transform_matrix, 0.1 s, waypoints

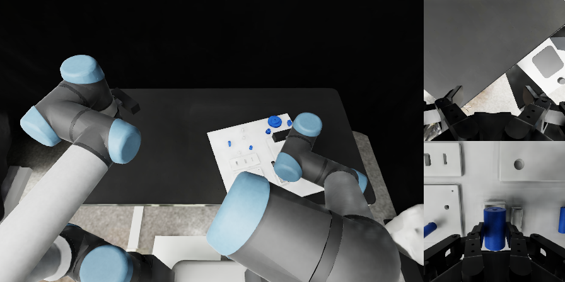R 349 -292 73, 0 0 -100, 28 -96 0, 31. L 326 253 288, -4 2 -100, -66 -75 1, 85. Camera -81 -32 942, 54 1 -84, 0 -100 -1
right matrix: 0.959 0.284 0.000 0.349 0.284 -0.959 0.000 -0.292 0.000 0.000 -1.000 0.073; gripper: 0.031
left matrix: 0.750 -0.660 -0.039 0.326 -0.660 -0.751 0.019 0.253 -0.042 0.011 -0.999 0.288; gripper: 0.085

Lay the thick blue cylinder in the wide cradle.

right matrix: 0.959 0.284 0.001 0.350 0.284 -0.959 -0.001 -0.291 0.000 0.001 -1.000 0.068; gripper: 0.000
